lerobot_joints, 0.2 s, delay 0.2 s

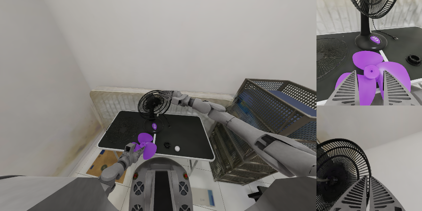R joints -45 -42 -36 -85 -24 31 8, 516 7 446, 59 81 -4, 28 -15 95, 4. L joints 109 20 7 -112 -10 17 -2, 263 177 84, 77 -23 -60, -29 -96 -1, 69. Base. Camera -108 24 811, 78 0 -62, 0 -100 0
{"right_j1.pos": -45.1, "right_j2.pos": -41.7, "right_j3.pos": -36.1, "right_j4.pos": -84.6, "right_j5.pos": -23.6, "right_j6.pos": 31.0, "right_j7.pos": 8.4, "right_grip.pos": 3, "left_j1.pos": 109.0, "left_j2.pos": 20.1, "left_j3.pos": 7.0, "left_j4.pos": -111.9, "left_j5.pos": -9.7, "left_j6.pos": 16.9, "left_j7.pos": -2.2, "left_grip.pos": 57, "forward.pos": 0.0, "left.pos": 0.0, "turn_left.pos": 0.0}

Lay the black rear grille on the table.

{"right_j1.pos": -45.4, "right_j2.pos": -42.1, "right_j3.pos": -36.0, "right_j4.pos": -85.3, "right_j5.pos": -23.6, "right_j6.pos": 31.0, "right_j7.pos": 8.3, "right_grip.pos": 0, "left_j1.pos": 109.0, "left_j2.pos": 20.1, "left_j3.pos": 7.0, "left_j4.pos": -111.9, "left_j5.pos": -9.7, "left_j6.pos": 16.9, "left_j7.pos": -2.2, "left_grip.pos": 58, "forward.pos": 0.0, "left.pos": 0.2, "turn_left.pos": 0.0}
